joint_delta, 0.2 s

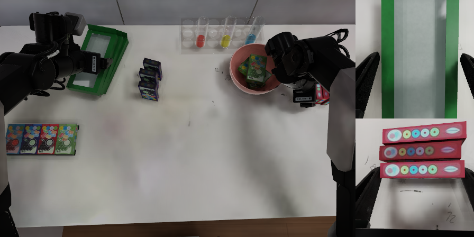R joints 10 145 -120 63 -45 111, 457 -369 32, 13 -70 -70, -97 7 -25, 90. L joints -9 131 -100 18 -2 4, 544 243 65, 61 -14 -78, -23 -97 -1, 97. Camera 183 14 622, 30 -1 -95, -2 -100 0

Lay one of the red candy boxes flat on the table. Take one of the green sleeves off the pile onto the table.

R498497498502504497491 L501503510492500499491
